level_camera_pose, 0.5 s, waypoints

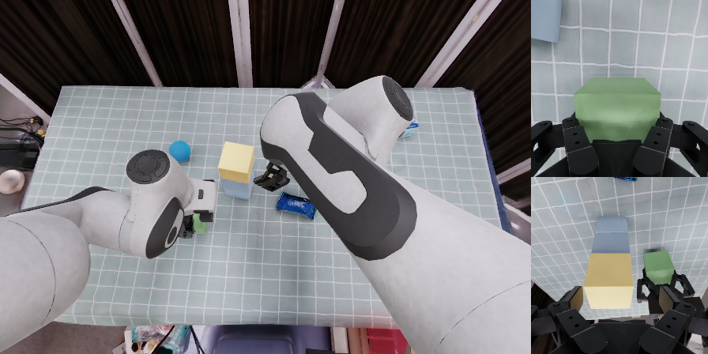R -3 600 266, -55 83 8, -18 -3 -98, 85. L -188 775 184, 0 100 -2, 0 -2 -100, 58. Camera 842, 1 93 36, 100 -1 0
R499650316445583508482497402085 L453694296500600498500498400058

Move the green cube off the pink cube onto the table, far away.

R498651320444583510482500402085 L451698296500600500499500400018
